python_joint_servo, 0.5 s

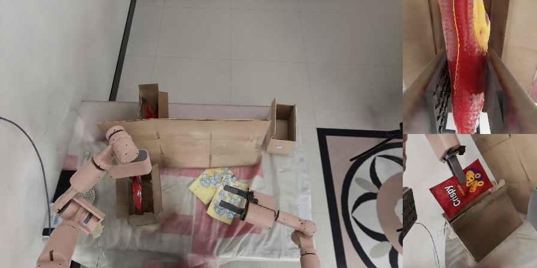R joints -93 89 90 -79 102 75 -77, 412 -42 253, 31 95 11, 84 -22 -49, 82. L joints -136 -80 134 -92 -47 120 -65, 463 305 247, -8 -1 -100, 18 -98 0, 20. Camera 26 38 1398, 49 1 -87, 3 -100 0
right.servo_j([-1.631, 1.547, 1.579, -1.387, 1.775, 1.308, -1.338])
right.gripper.move(0.082)
left.servo_j([-2.382, -1.404, 2.345, -1.614, -0.814, 2.091, -1.137])
left.gripper.move(0.020)

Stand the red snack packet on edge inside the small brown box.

left.servo_j([-2.333, -1.395, 2.367, -1.594, -0.773, 2.031, -1.108])
left.gripper.move(0.018)
